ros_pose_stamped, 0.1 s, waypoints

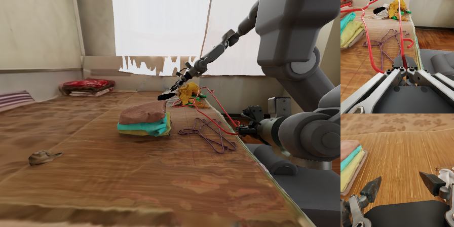R 558 -350 177, 76 10 -65, 14 -99 1, 87. L 247 247 125, 10 -93 -36, -99 -11 1, 6. Camera 473 792 364, 7 -95 -32, -100 -8 1
right_pose: {position: {x: 0.5582, y: -0.3500, z: 0.1770}, orientation: {x: -0.905, y: -0.067, z: -0.420, w: 0.026}}
right_gripper: {position: 0.0871}
left_pose: {position: {x: 0.2474, y: 0.2471, z: 0.1252}, orientation: {x: 0.618, y: -0.547, z: 0.417, w: 0.380}}
left_gripper: {position: 0.0057}

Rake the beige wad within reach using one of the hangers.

right_pose: {position: {x: 0.5582, y: -0.3499, z: 0.1773}, orientation: {x: -0.905, y: -0.066, z: -0.420, w: 0.025}}
right_gripper: {position: 0.0882}
left_pose: {position: {x: 0.2763, y: 0.2539, z: 0.1444}, orientation: {x: 0.633, y: -0.516, z: 0.441, w: 0.374}}
left_gripper: {position: 0.0000}
